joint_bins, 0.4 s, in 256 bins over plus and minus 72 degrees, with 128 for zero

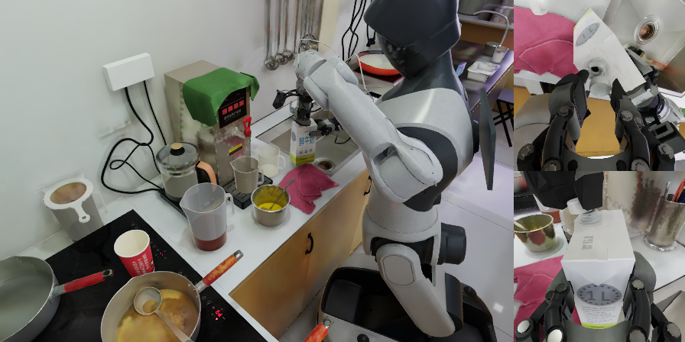R joints -121 -46 106 -119 -52 -36 -8, 360 -226 173, 70 71 -1, 71 -70 0, 54. L joints -42 -109 28 -63 -103 57 -32, 369 -190 238, 4 -18 -98, 10 -98 18, 24. Camera 82 933 925, 31 -70 -64, -92 -40 0

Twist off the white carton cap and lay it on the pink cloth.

128 128 128 128 128 128 128 29 122 127 132 127 117 127 125 0
